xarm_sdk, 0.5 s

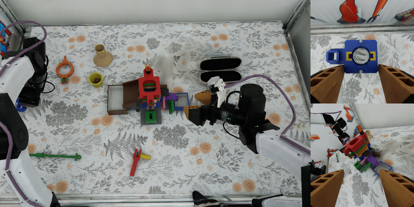R 327 -118 140, 43 84 -32, 72 -54 -44, 75. L 411 442 64, 2 49 -87, 100 -4 0, 68. Camera 5 -2 845, 42 0 -91, -1 -100 -1
right.set_servo_cartesian([327.2, -117.6, 139.9, -125.6, -57.1, 3.8])
right.set_gripper_position(686)
left.set_servo_cartesian([411.5, 441.9, 64.2, 179.8, -29.2, 87.7])
left.set_gripper_position(619)

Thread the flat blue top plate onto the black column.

right.set_servo_cartesian([327.0, -117.4, 140.1, -125.6, -57.1, 3.7])
right.set_gripper_position(682)
left.set_servo_cartesian([405.3, 390.6, 108.9, 180.2, -29.8, 64.2])
left.set_gripper_position(509)
